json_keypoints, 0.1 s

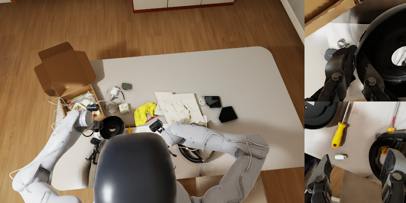R 311 -133 145, 7 5 -100, 58 -81 0, 79. L 435 264 98, 10 -14 -99, -8 -99 13, 3. Camera 74 -46 1225, 41 -1 -91, -6 -100 -2
{"right": {"points": [302.0, -139.0, 264.3, 281.9, -92.5, 144.7, 339.5, -173.6, 144.9]}, "left": {"points": [422.5, 280.6, 216.0, 433.7, 252.6, 99.3, 435.7, 275.6, 96.3]}}

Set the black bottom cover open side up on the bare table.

{"right": {"points": [302.0, -138.8, 264.4, 281.7, -92.2, 144.8, 339.7, -173.6, 145.0]}, "left": {"points": [398.6, 312.1, 212.1, 411.1, 286.6, 95.1, 412.7, 306.4, 92.7]}}
